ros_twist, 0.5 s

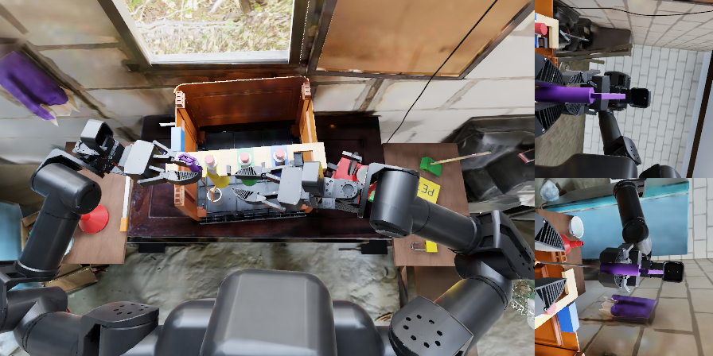R 319 67 420, 15 97 -20, 99 -16 -2, 28. L 340 158 446, -18 -98 6, -98 19 10, 16. Camera 150 -1 1049, 28 1 -96, 0 -100 -1

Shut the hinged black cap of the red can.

right_twist: {linear: {x: -0.080, y: -0.211, z: 0.034}, angular: {x: -0.26, y: 0.01, z: -0.04}}
right_gripper: {position: 0.028}
left_twist: {linear: {x: 0.050, y: 0.102, z: 0.164}, angular: {x: 0.14, y: 0.15, z: 0.23}}
left_gripper: {position: 0.000}
